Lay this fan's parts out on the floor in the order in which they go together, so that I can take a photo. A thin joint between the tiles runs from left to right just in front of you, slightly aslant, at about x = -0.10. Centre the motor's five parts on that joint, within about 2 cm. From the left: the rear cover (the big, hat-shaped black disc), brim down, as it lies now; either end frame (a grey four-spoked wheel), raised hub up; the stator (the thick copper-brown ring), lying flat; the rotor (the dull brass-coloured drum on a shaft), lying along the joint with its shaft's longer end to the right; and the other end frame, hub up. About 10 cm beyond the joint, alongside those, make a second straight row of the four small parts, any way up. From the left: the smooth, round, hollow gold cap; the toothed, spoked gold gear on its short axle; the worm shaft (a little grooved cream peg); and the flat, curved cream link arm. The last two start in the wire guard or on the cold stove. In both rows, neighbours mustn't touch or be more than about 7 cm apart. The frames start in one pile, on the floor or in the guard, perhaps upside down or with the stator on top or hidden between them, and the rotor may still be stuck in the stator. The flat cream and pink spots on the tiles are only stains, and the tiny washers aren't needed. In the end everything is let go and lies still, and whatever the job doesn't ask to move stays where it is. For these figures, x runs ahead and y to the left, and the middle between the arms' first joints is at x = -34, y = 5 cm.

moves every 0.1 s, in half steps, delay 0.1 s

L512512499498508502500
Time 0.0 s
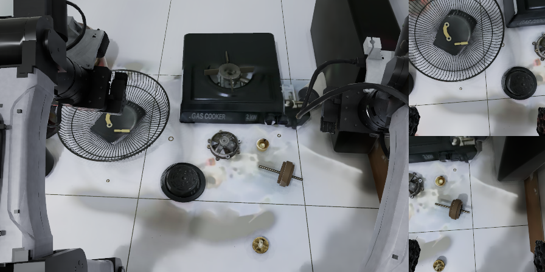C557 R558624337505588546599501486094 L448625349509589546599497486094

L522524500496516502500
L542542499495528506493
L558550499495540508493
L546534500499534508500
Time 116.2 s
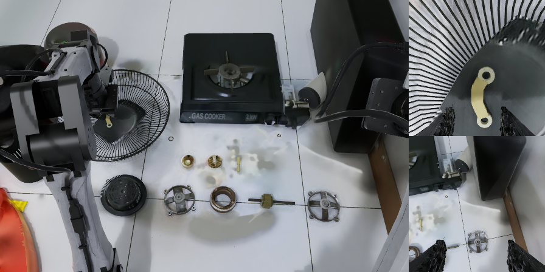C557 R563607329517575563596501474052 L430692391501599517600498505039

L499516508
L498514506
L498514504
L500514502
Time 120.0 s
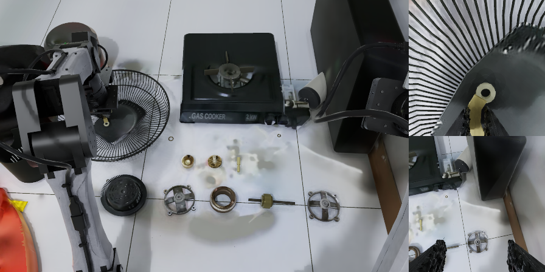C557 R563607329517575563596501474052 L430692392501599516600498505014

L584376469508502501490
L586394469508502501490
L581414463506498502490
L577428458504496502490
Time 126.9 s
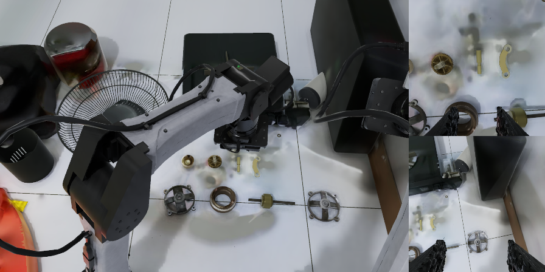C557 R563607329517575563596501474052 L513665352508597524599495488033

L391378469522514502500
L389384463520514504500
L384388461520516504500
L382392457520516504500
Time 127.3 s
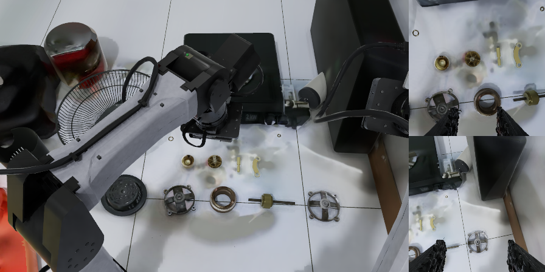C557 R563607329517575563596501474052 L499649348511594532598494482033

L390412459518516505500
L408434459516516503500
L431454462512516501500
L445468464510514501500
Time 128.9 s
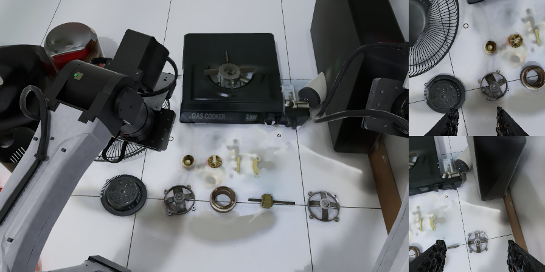C557 R563607329517575563596501474052 L472639340511591539596501472033

L500468494513502493500
L500470494513502493500
L500470494513502493500
L500468494513502491500
L500468494513502493500
L500470494513502493500
L500470494513502493500
L500470494513502493500
L500468494513502493500
L500468494513502493500
L500472496511502493500
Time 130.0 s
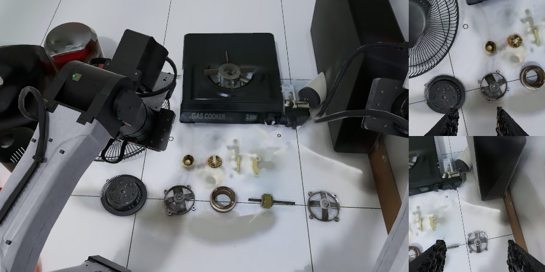C557 R563607329517575563596501474052 L472638340512591540596500471033

L502476498509502493500
L502478498509502493500
L500478498509502493500
L500478498510502495500
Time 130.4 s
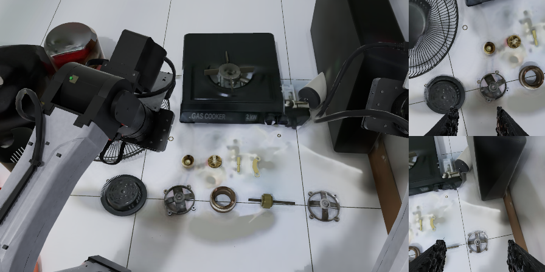C557 R563607329517575563596501474052 L472638339513591541596500471033

L500478498510502495500
L500478498510502495500
L500478498510500495500
L500478498510500495500
L500478498510500495500
L500478498510500495500
L500478498510500495500
L500480500508500495500
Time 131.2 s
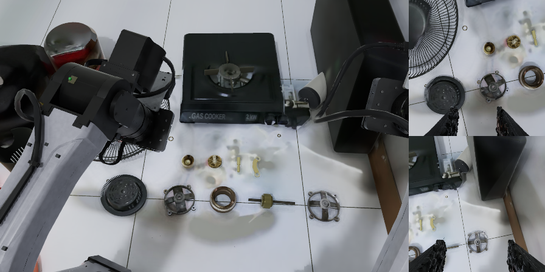C557 R563607329517575563596501474052 L472637339513590541596500470033

L502486502506500496500
L502490504
L502492504
L502492504
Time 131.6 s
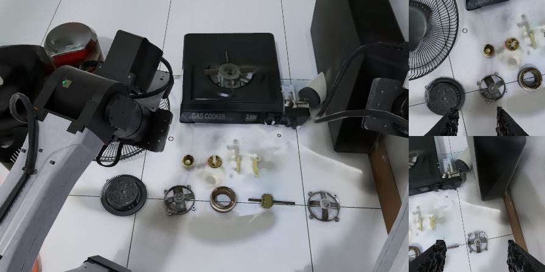C557 R563607329517575563596501474052 L472636339514589543596500470033

L502492504
L502492502
L502492502
L502492502
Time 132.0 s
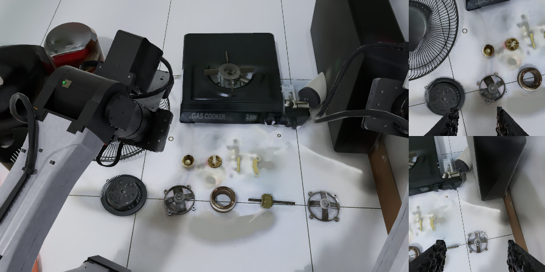C557 R563607329517575563596501474052 L472636339514589543596500470033

done
